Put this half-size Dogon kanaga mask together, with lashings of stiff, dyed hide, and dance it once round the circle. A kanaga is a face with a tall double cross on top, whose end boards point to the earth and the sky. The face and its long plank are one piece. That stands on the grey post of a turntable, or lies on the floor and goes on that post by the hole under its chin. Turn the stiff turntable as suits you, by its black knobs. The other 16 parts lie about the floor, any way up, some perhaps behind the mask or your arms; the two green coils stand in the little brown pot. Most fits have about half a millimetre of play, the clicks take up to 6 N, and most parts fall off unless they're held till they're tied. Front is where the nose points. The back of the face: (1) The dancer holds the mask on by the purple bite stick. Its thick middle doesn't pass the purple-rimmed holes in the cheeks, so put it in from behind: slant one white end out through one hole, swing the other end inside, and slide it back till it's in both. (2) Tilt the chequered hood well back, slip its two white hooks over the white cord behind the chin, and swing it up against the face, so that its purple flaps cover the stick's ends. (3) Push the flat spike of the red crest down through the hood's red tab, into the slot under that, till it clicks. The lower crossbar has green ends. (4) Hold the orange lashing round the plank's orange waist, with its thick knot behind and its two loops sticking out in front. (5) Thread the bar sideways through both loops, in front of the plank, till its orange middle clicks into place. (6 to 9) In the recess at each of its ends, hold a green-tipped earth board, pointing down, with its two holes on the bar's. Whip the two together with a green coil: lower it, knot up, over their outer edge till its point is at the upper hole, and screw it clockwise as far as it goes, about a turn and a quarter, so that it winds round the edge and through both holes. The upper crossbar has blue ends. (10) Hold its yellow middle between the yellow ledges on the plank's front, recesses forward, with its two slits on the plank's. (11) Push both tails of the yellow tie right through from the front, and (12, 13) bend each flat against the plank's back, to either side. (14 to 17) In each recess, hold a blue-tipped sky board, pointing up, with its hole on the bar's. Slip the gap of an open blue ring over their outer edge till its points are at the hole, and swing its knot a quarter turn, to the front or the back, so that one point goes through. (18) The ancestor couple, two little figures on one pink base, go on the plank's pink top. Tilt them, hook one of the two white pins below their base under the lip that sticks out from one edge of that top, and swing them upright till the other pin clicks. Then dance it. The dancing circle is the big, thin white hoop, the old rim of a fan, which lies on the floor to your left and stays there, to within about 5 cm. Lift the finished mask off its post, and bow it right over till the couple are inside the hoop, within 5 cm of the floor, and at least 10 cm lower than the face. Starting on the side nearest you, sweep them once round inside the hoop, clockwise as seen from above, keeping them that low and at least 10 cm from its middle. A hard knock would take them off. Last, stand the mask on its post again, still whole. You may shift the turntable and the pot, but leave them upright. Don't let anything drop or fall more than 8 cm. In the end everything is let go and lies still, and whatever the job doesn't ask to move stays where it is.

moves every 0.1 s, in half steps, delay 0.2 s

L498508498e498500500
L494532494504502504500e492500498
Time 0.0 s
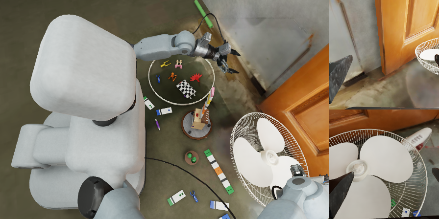C568 R631686252557582511520500402101e519593193 L595691389594530482480502402101e439699408

L486570486510506510500e484498496
L476606476514510516500e476496494
L461636469518514520500e468494495
L443660459520518524500e462492493
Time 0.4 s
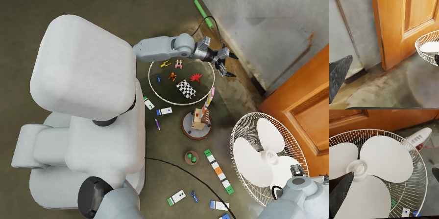C568 R631686252557582511520500402101e519593193 L593700387592535481477507403101e436698407

L421682451523522528500e456490491
L399694444525528530500e454488489
L375700438525532534500e452484489
L351702433523536536500e452482491
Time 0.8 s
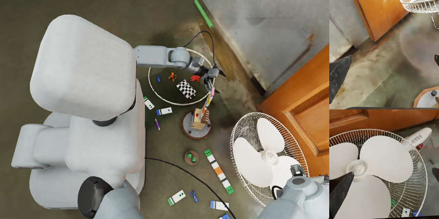C568 R631686252557582511520500402101e519593193 L580732378582553476461519410101e429696406

L327694431521538538500e452478491
L307684434519540540500e452478489
L297662438517542538500e456476489
L293640446515540536500e458476491
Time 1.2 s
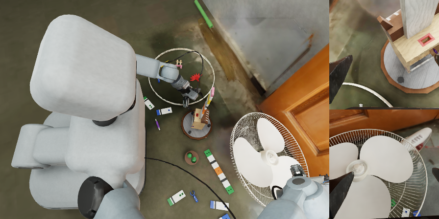C568 R631686252557582511520500402101e519593193 L549772365558575468433521428101e419693404

L299614454513538534500e462476493
L315590461509534530500e468478493
L345566471506528524500e474482494
L382544480504522520500e482486496
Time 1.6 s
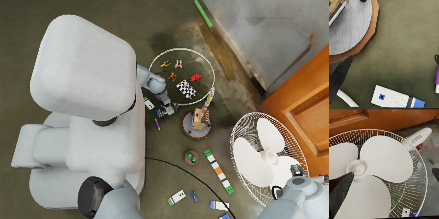C568 R631686252557582511520500402101e519593193 L509799354528589465412509453101e412688402

L430524487502512512500e490492496
L474510496e494496498
L490504498
hold
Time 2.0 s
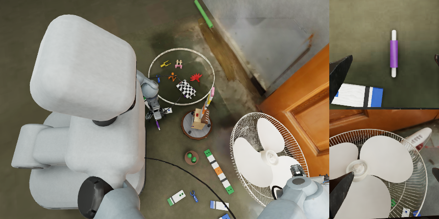C568 R631686252557582511520500402101e519593193 L489806351513593465406500465101e408686401

hold
hold
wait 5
R500500500500500500460 L500506500500500500460
R500500500500500500460 L500512500500500500460
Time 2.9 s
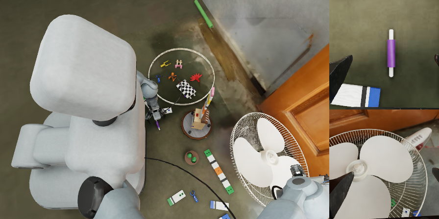C568 R631686252557582511520500402101e519593193 L489807351512593465406500465101e408686401

R500500500500500500460 L502514500500500500460
R500500500500500500460 L506514500500500500460
R500500500500500500460e498484514 L504514500500500500470
R500500500500500500472e498480516 L504514500500500498483
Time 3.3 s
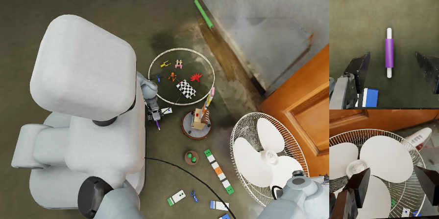C568 R631686252557582511520500402054e519593194 L488809350512593465406499465053e408687400

R502498498498500500487 L504514502500500498495
L504514502
L504514502
L504510500
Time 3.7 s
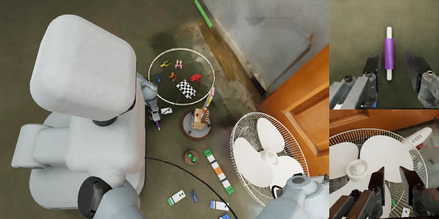C568 R631686252557582511520500402021e519591195 L488812350512593465406499465030e409688400

L504510500
L506512500
Re496486510 L506514500
Re496484512 L504514500
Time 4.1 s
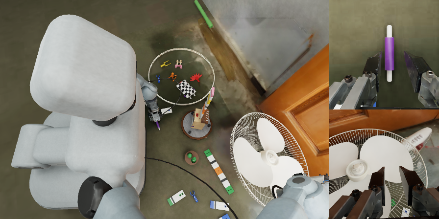C568 R631686252557582511520500402021e519590196 L488814350512593465406499465030e409690399

R502498496 L504514502
L504510502
L506510502
L506512500
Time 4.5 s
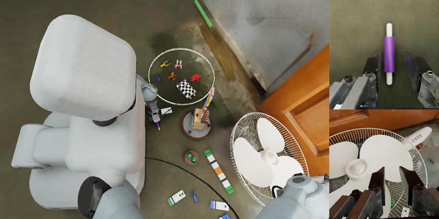C568 R631686252556582511520500402021e518589197 L487817350512593465406499465030e410691398

L506514500
L504510500
L504508502
Re498490508 L504506502
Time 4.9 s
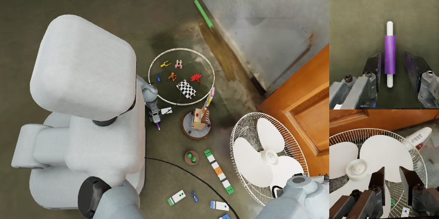C568 R631686252556582511520500402021e518588197 L488820350512593465406499465030e411693397

Re498490508 L506504500
L506500500
L506498500
L506498502
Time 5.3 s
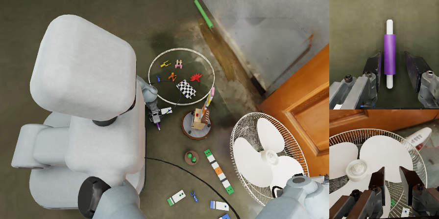C568 R631686251556582511520500402021e518588198 L487821350512593465406499465030e411693397

L506498502
L506498500
L504498500
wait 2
L502500500500500500470
L502500500500500500470
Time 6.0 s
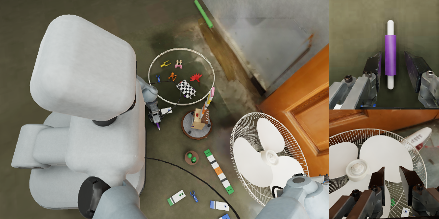C568 R631686252556582511520500402021e518587198 L488821350512593465406499465030e411693397

L502500500500500500481
L502500500500500500487
L502500500500500500487
L500500500500500500487
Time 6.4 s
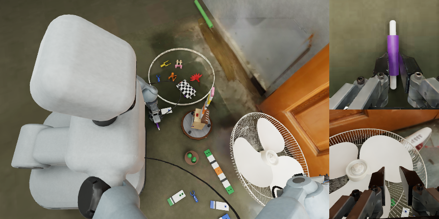C568 R631686252556582511520500402021e518587198 L488821350512593465406500465013e411693397

L500484500
L500468502
L496438508
L492416512
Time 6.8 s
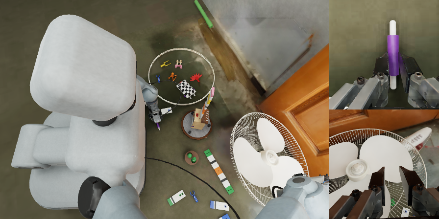C568 R631686252556582511520500402021e518587198 L488819351512593465406500465013e411692398

L498444508
L502480498
L498496498
L496498498
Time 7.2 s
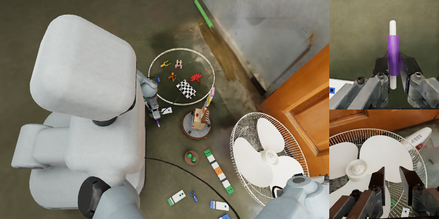C568 R631686252556582511520500402021e518587198 L488808353513593465406500466013e408685402

L496500498
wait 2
L510502504502502496490e504502502
L546508513506510482490e516508510
L594512524509522464490e534514517
L631508528511532452490e550520523
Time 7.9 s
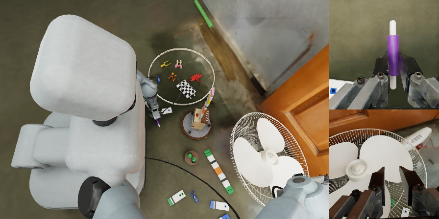C568 R631686252556582511520500402021e518587198 L490808353515593466406503467013e409686402

L648498519511538444490e560522527
L650482507509542440490e567520529
L634470492503546442490e569514531
L612460482499546448490e569510529
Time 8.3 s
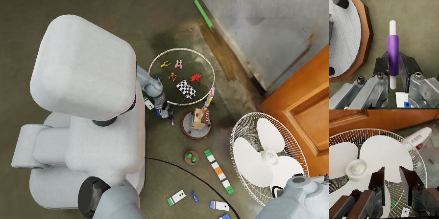C568 R631686252556582511520500402021e518587198 L518807356541584465409541492013e419689407

L582460481497544458490e564504527
L554464481495538468490e554500523
L532474487496528478490e540498517
L514486494498516488490e524498510
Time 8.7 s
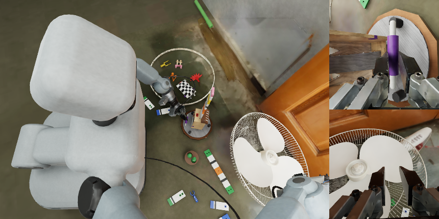C568 R631686252556582511520500402021e518587198 L539798351554565447432571518013e432691412

L504498500500506496490e510498504
hold
hold
hold
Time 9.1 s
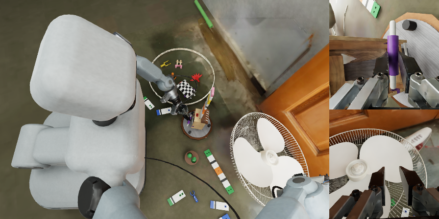C568 R631686252556582511520500402021e518587198 L542795350554560441440577523013e437691414

hold
L510508502
L520518502
L526524502
L524526504500502500490
L520520508
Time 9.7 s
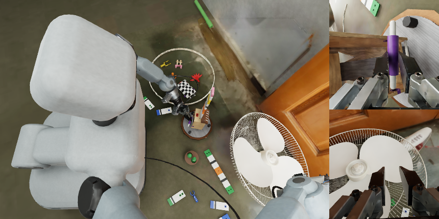C568 R631686252556582511520500402020e518587198 L544797350554560440440577524013e438693413

L518514512
L510506512502498500490
L506502512e512492510
L506500514e512490512
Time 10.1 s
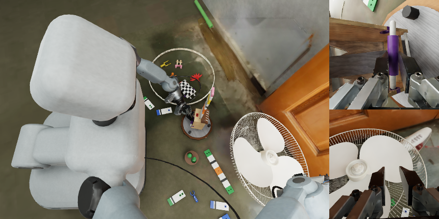C568 R631686252556582511520500402020e518587198 L548801352553560440441577524013e442696411

L508500514500498500490
L510500510498488500490
L510498506498480500490
L508498500498476500490
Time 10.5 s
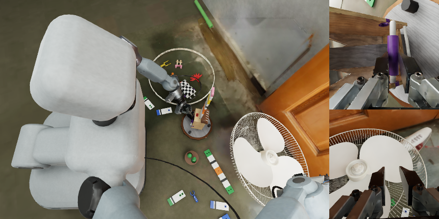C568 R631686252556582511520500402020e518587198 L549801354554560441440577523013e443695412

L508498500498476500490
L504498494500486500490
L500498490500494500490
L498498486
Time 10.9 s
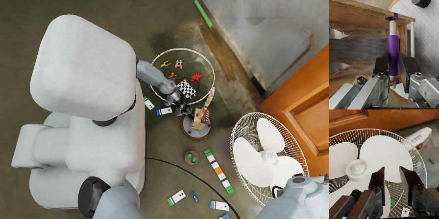C568 R631686252556582511520500402020e518587198 L551801354562560450437577513013e439696410

L498498482
L498498484
L498498488
L498498488
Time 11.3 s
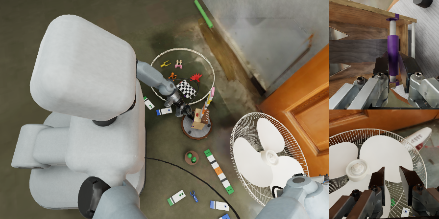C568 R631686252556582511520500402020e518587198 L551801354563560451437577512013e438697410

L498498490
L498498490
L498498490
L498498490
L498498490
L498498492
L498498492
L500498494
L500498494
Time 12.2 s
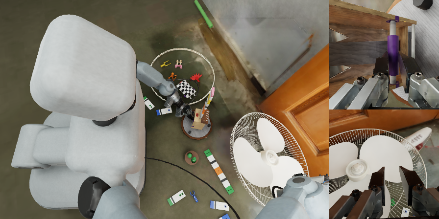C568 R631686252556582511520500402020e518587198 L551801353563560451437577512013e438697409

L500498494
L500498500498500502490
L500496504
L500498500
L500500496
hold
